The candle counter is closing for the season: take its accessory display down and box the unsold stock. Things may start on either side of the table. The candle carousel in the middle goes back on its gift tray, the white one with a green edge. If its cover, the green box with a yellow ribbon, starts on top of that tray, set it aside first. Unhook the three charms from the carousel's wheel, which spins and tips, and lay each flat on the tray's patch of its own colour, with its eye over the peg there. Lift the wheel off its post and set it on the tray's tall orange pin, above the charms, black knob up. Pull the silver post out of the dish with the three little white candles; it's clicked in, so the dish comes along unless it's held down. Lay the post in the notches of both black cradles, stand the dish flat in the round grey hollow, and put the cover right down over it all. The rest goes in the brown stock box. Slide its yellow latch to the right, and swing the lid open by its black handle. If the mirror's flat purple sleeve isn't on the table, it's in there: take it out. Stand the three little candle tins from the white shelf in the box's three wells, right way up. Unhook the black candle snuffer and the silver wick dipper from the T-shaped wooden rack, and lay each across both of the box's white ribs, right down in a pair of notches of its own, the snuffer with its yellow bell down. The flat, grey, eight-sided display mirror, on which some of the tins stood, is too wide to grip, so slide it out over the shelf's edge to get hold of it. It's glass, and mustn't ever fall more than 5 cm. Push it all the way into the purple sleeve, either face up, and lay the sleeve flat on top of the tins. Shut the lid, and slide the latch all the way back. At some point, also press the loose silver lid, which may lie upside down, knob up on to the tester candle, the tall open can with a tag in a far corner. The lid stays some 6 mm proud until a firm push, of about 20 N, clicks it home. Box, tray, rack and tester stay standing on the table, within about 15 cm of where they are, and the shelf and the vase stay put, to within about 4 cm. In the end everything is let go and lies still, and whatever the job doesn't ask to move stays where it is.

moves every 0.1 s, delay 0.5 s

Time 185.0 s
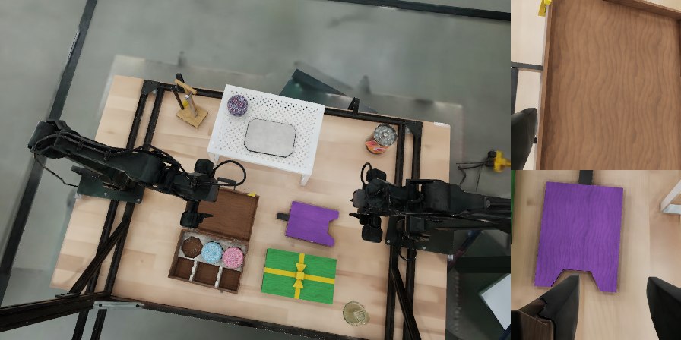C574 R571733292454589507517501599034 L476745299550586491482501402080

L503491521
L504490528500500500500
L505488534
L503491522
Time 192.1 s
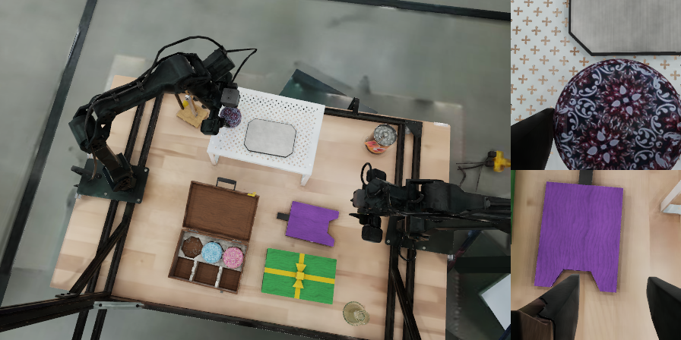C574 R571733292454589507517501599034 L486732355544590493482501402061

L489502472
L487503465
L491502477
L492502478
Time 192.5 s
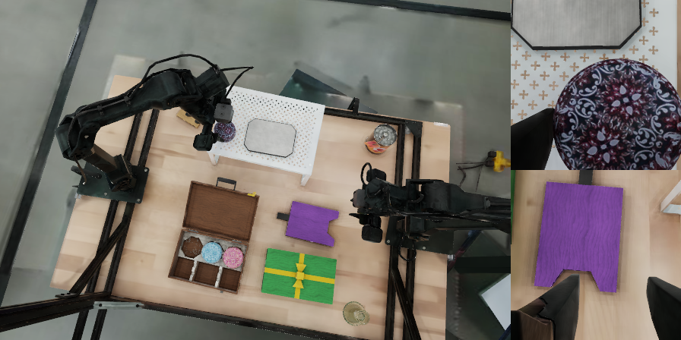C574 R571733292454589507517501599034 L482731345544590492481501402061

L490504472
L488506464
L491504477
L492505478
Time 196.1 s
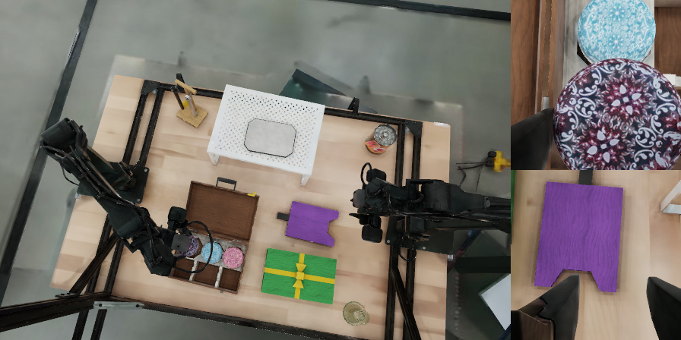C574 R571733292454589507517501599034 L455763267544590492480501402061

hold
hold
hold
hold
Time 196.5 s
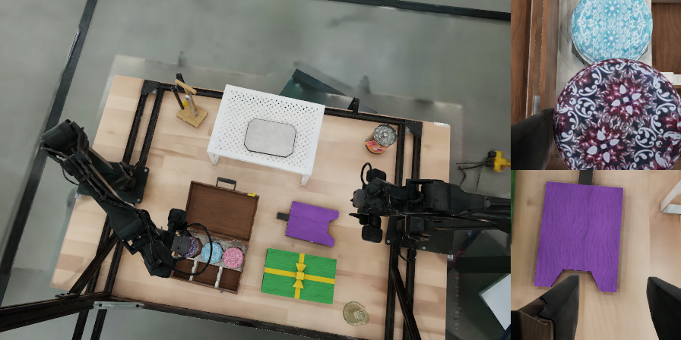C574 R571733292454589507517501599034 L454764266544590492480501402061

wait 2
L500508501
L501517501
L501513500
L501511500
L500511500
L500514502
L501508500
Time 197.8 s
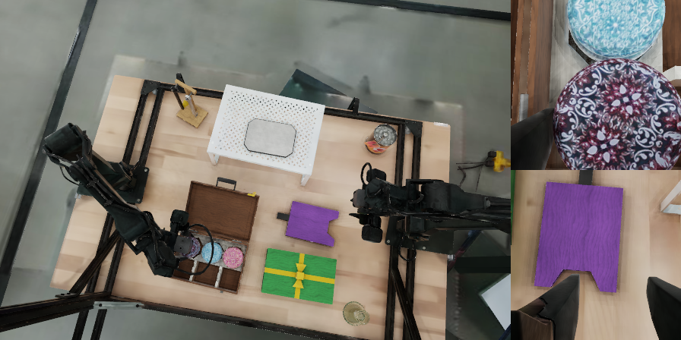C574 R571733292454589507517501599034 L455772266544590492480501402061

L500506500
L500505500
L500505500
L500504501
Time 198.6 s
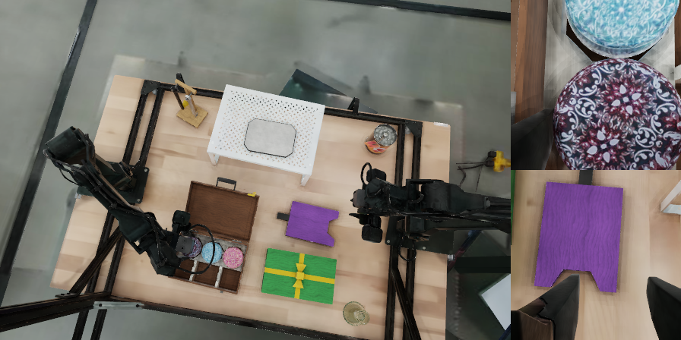C574 R571733292454589507517501599034 L455777267544590492480501402061

hold
hold
hold
hold
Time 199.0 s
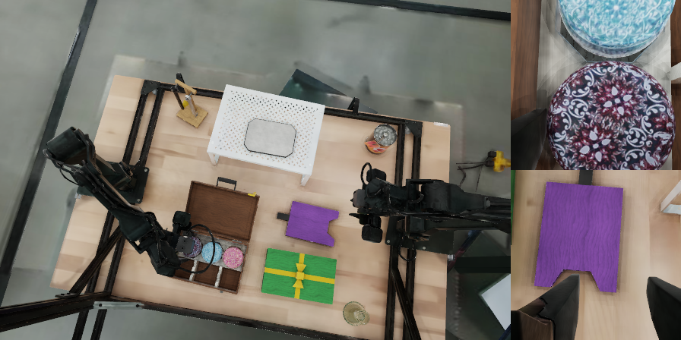C574 R571733292454589507517501599034 L455777266544589491480500402069

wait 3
L500481501
L499463503
L497466516501495497461
L496478528502491495461
L496485533503490494474
L495487533503490494493
L495490535503489493500
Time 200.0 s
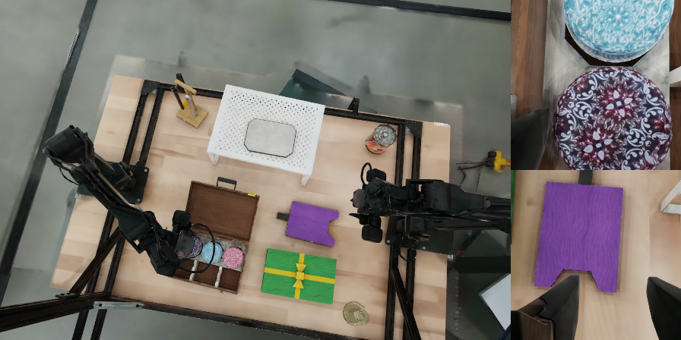C574 R571733292454589507517501599034 L455773267544590492481500402067

L495491537503489493500
L497494523502493496500
L497495523501493496500
L496494530502491494500
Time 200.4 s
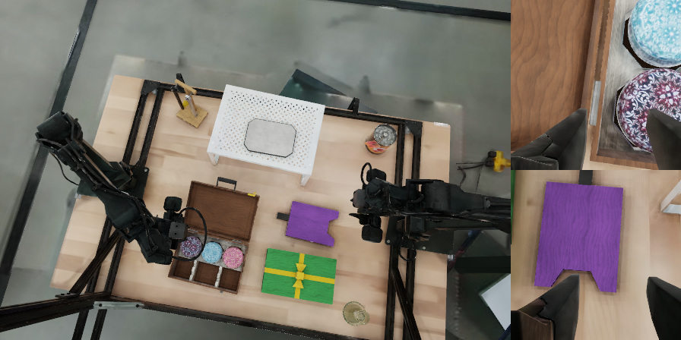C574 R571733292454589507517501599034 L454763277550586500491505400029

L495493537503489493500
L496495522502493496500
L496496522502493496500
L496495530502491494500
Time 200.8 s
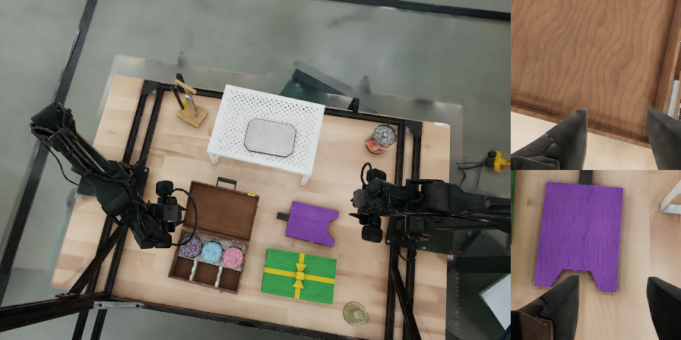C574 R571733292454589507517501599034 L452759290557582510505509400029

L495494538503488493500
L497496523502493496500
L497497523502493496500
L496496530502491494500
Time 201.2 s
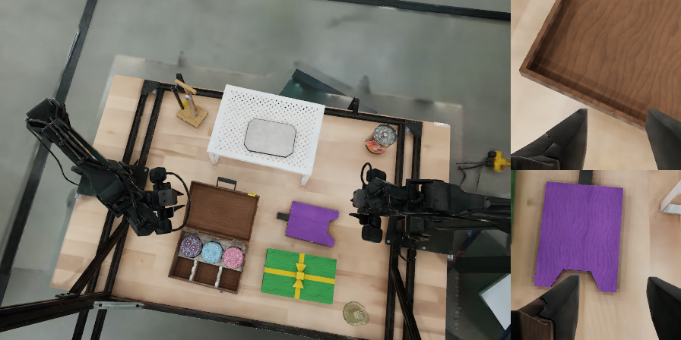C574 R571733292454589507517501599034 L450757301561577520518511402029

L494495537503489493500
L496496522502493496500
L497497522502493496500
L496496529502491494500
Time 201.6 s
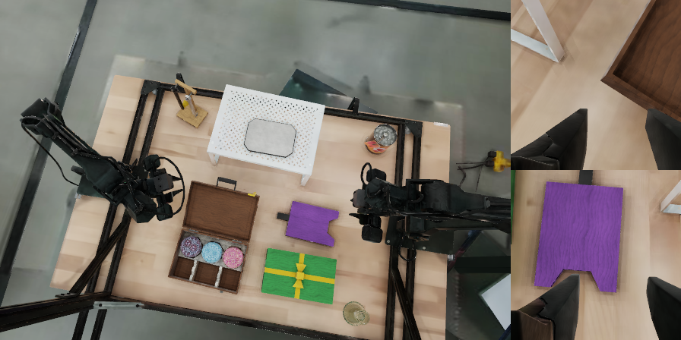C574 R571733292454589507517501599034 L449755312563572530530513406029

L495497537504489494500
L497498522503494496500
L497498522502494495500
L496498530502491494500
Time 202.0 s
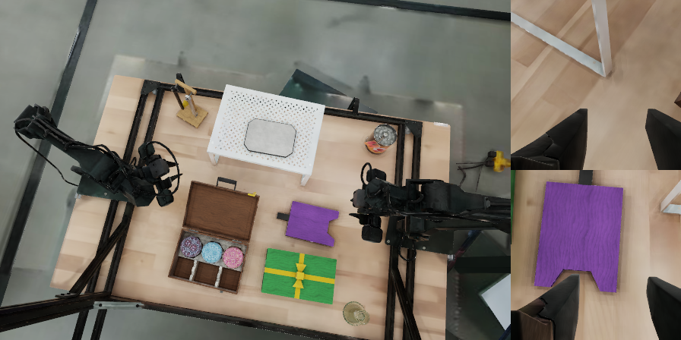C574 R571733292454589507517501599034 L447753324564566541544513411029

L495497537503489494500
L497498521502494496500
L497498521502493495500
L496498529502491494500
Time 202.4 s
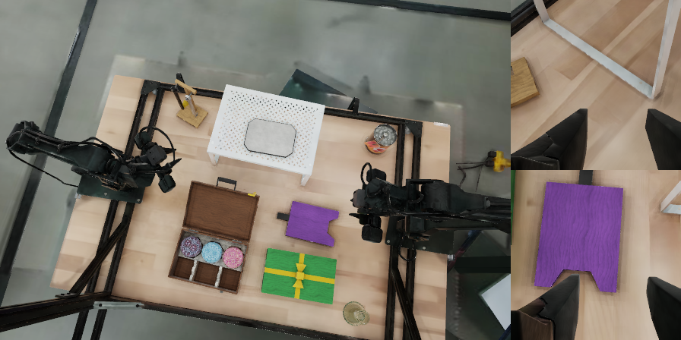C574 R571733292454589507517501599034 L445752335563559550554513417029

L495498538503489492500
L498499521502495495500
L498498521502494495500
L496498530503491494500
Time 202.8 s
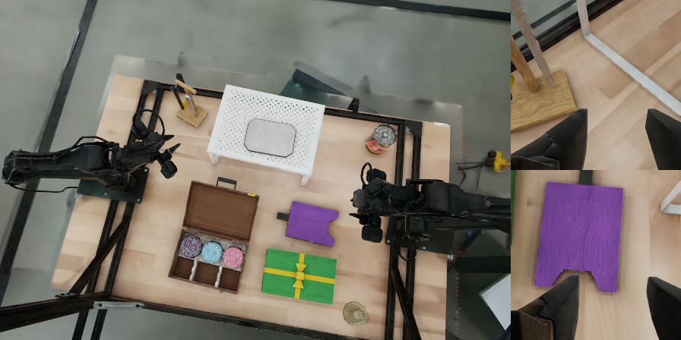C574 R571733292454589507517501599034 L443751347560552561566511425029

L495498535504490493500
L498498521503494495500
L498498517502495496500
L497500517501495496500
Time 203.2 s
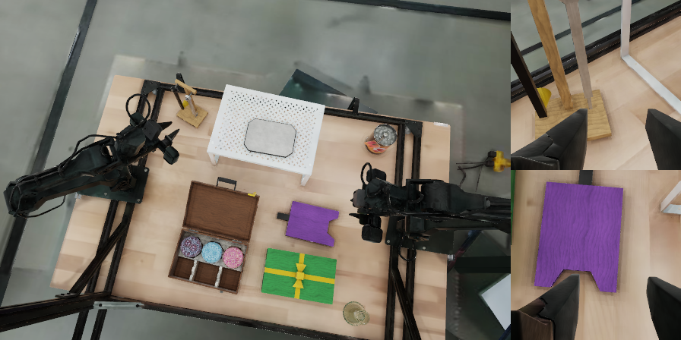C574 R571733292454589507517501599034 L442751359556546569575508434029

L497499517502495496500
L499500513502496497500
L499500511501497498500
L499500509500498499500
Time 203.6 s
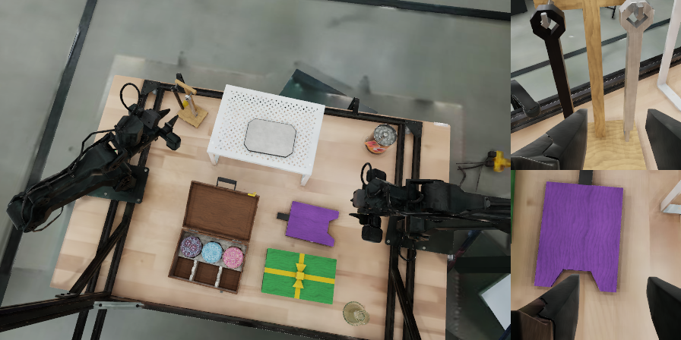C574 R571733292454589507517501599034 L440750369551538577582505443029

L499500507500498499500
L500499505501498498500
L500500505
L500500505
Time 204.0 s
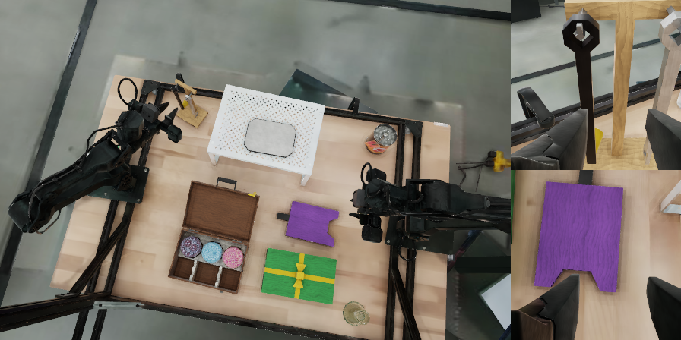C574 R571733292454589507517501599034 L439750376548534581586503448029

L499500505501499499500
L500499504
L500500501
hold
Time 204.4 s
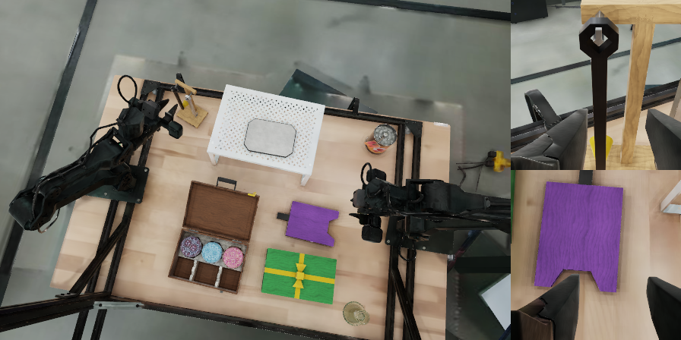C574 R571733292454589507517501599034 L439751378546535582587502450029

hold
hold
hold
L503503506
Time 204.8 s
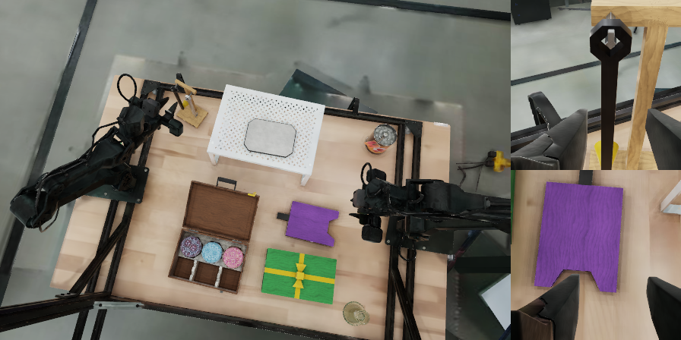C574 R571733292454589507517501599034 L438751380545534583587501451029

L505506510500501500500
L506505510500502499500
L503504505
L503503505
L503503505500501500500
L503502505
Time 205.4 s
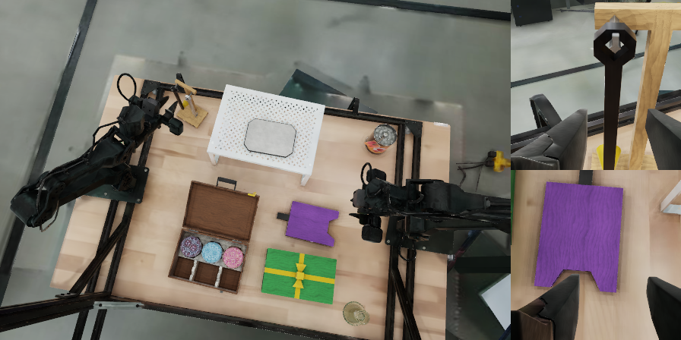C574 R571733292454589507517501599034 L439752382546533583587501451029

L502502504500502500500
L503502504
L503502504
L503501504
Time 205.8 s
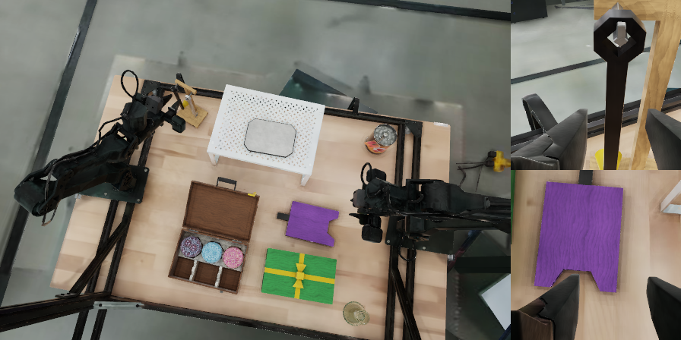C574 R571733292454589507517501599034 L440753384547534582587501450029

L502501503
hold
hold
hold
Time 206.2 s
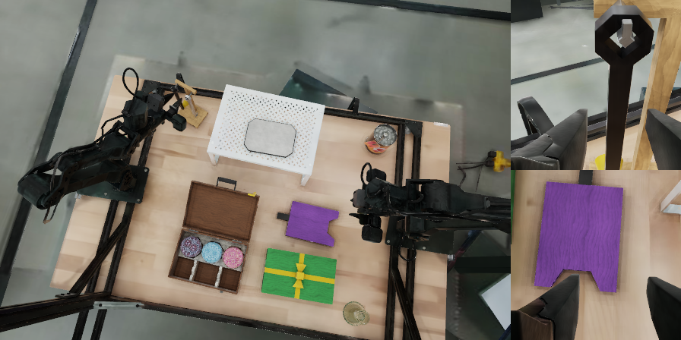C574 R571733292454589507517501599034 L441755385549534580585501448029

hold
hold
hold
hold
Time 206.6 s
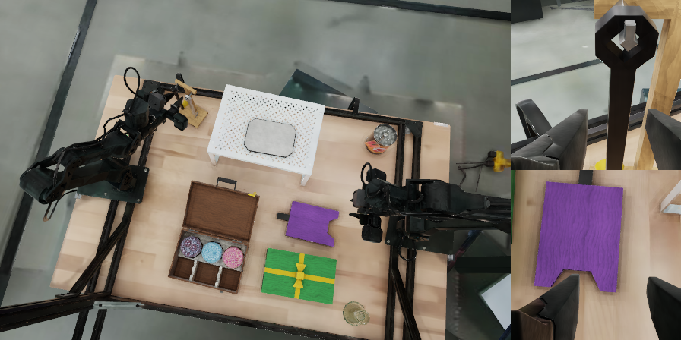C574 R571733292454589507517501599034 L442755386549534581586501448029

hold
L500499501501501500472
L500500500500501500472
L500500500500500500485
L500501500500500500493
L500500500500500500493
L500500499500500500493
L499497499
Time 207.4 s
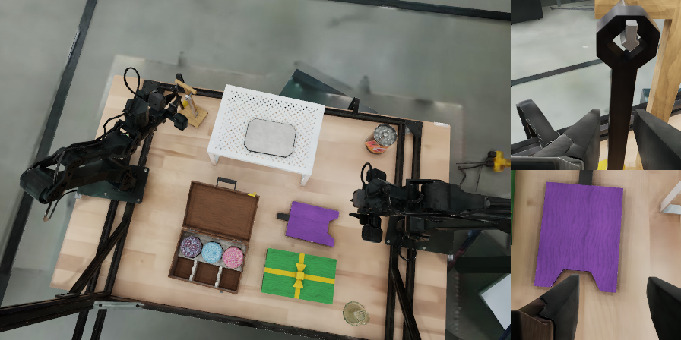C574 R571733292454589507517501599034 L442755386549533581585501448013

L498496498
L497496496
L497497495
L496498495
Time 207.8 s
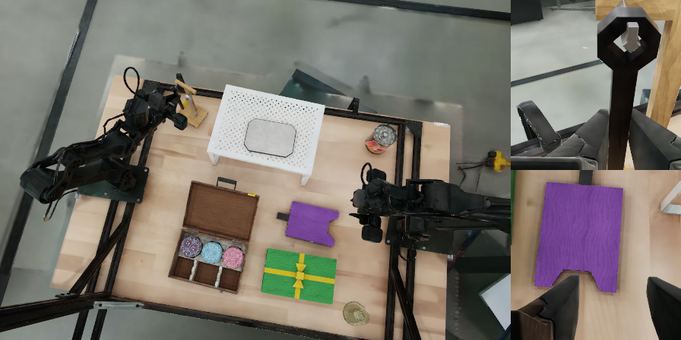C574 R571733292454589507517501599034 L442755386549533581585501448009

L496499495
L496498495
L496497495
L495494492
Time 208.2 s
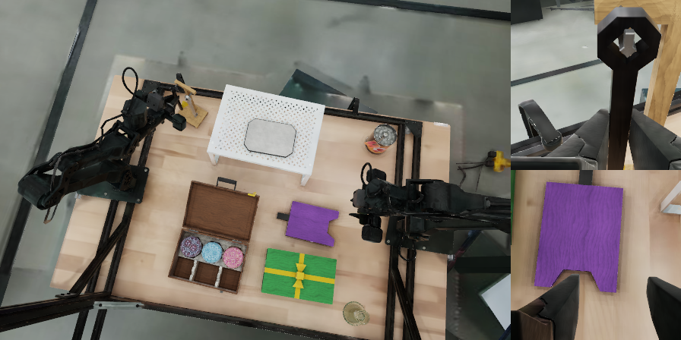C574 R571733292454589507517501599034 L441754385549533580585501448009

L493492490
L495495494
L499497498
L500498501
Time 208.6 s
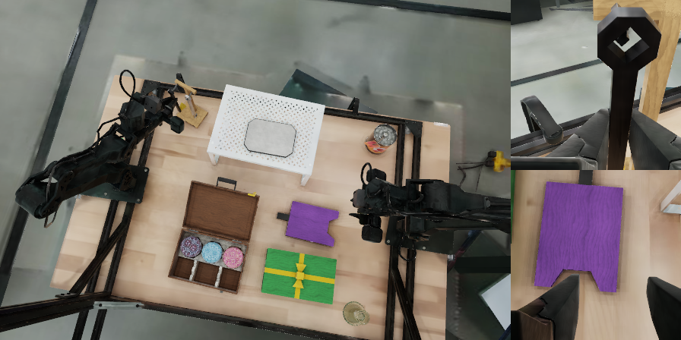C574 R571733292454589507517501599034 L440753383549533580585501448009

hold
hold
hold
hold
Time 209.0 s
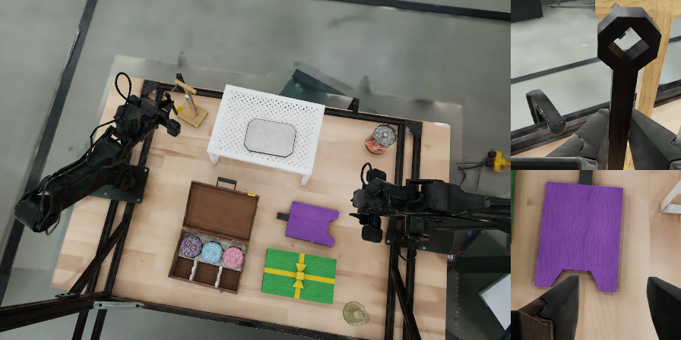C574 R571733292454589507517501599034 L438752380549534580585501448009

L504497485498503505493
L508495471495506509493
L508494468495507510493
L508494468495507510493
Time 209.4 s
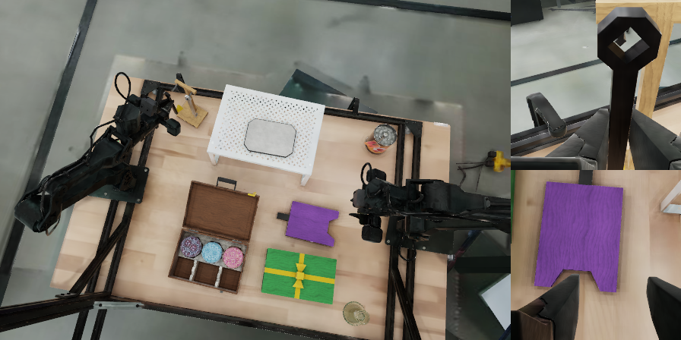C574 R571733292454589507517501599034 L438751380549533581585501448009

L508493466495508510493
L507494468496507510493
L507494469496507510493
L509494466495507510493
L508495468495507510493
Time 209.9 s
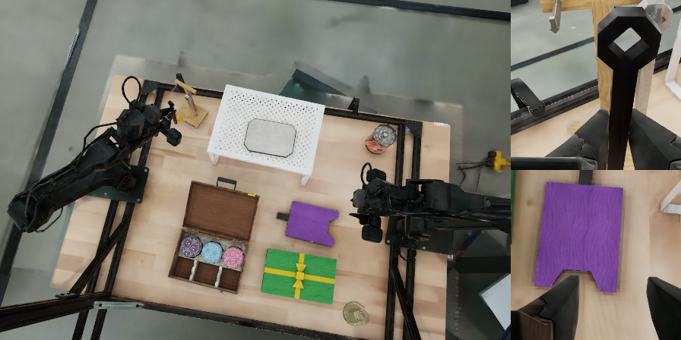C574 R571733292454589507517501599034 L441749368551545573579508440009

L508497468496507510493
L508497467496507511493
L508498468496507510493
L508500469495507510493
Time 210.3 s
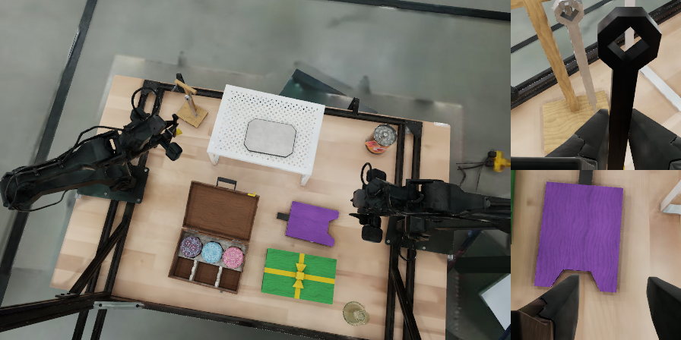C574 R571733292454589507517501599034 L444746356552554566572513432009

L509501466495507511493
L508500468495507510493
L508501468495507510493
L509502466495508511493
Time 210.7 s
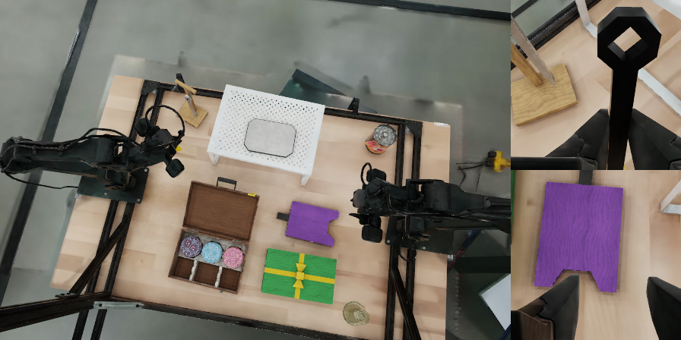C574 R571733292454589507517501599034 L448745342550566556562518424009

L508501467496508510493
L508502468496507510493
L508503466495507511493
L508503467495507510493
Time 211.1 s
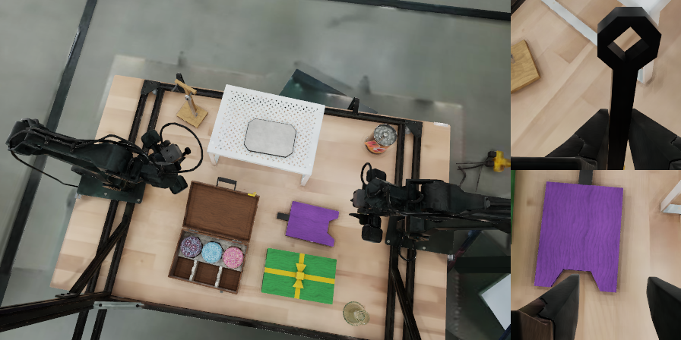C574 R571733292454589507517501599034 L451746328543578546549522416009

L508504467495507510493
L509505466495508510493
L509504468495507509493
L508505468496507510493
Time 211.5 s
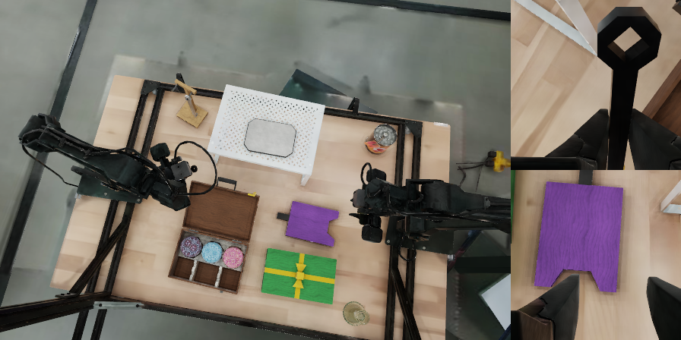C574 R571733292454589507517501599034 L455747314535587536537523410009

L508506466495508511493
L507506467495508510492
L508507467495508510493
L508509466496508511493
